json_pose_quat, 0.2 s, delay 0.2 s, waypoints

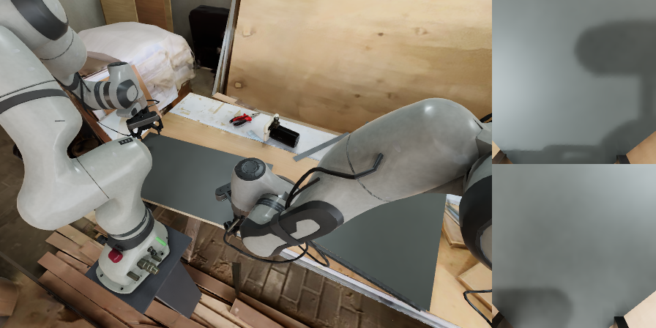R 184 149 8, 5 7 -100, 83 -56 1, 76. L 393 737 10, -5 -7 -100, -82 57 0, 76. Camera -123 -5 744, 59 28 -76, 43 -90 0
{"right": {"position": [0.184, 0.149, 0.008], "rotation": [0.017, -0.883, -0.467, -0.040], "gripper": 0.076}, "left": {"position": [0.393, 0.737, 0.010], "rotation": [0.037, 0.465, -0.884, 0.022], "gripper": 0.076}}

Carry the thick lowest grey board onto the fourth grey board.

{"right": {"position": [0.192, 0.172, 0.046], "rotation": [0.032, -0.883, -0.465, -0.054], "gripper": 0.036}, "left": {"position": [0.385, 0.719, 0.033], "rotation": [0.055, 0.464, -0.884, 0.028], "gripper": 0.036}}
